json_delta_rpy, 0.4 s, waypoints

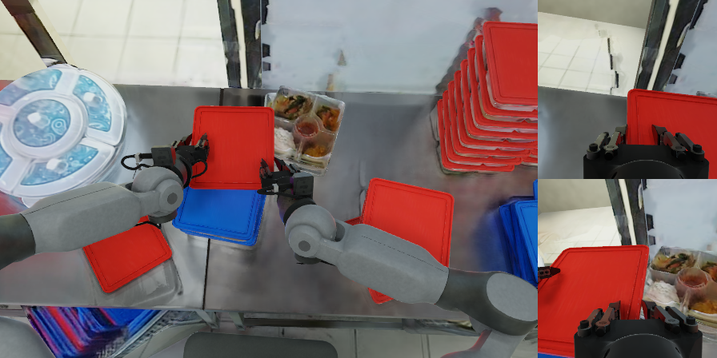R 615 1 248, 75 33 -58, 28 -94 -18, 32. L 668 180 251, 80 -6 -59, 4 -99 16, 37. Camera 117 -35 1261, 41 3 -91, 7 -100 0

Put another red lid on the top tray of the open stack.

{"right": {"position": {"x": 2.5, "y": 0.4, "z": 2.4}, "rotation": {"roll": 0.5, "pitch": -0.5, "yaw": 0.1}, "grip": 0.34}, "left": {"position": {"x": 4.5, "y": -15.6, "z": -1.7}, "rotation": {"roll": -0.5, "pitch": 0.1, "yaw": -1.3}, "grip": 0.38}}
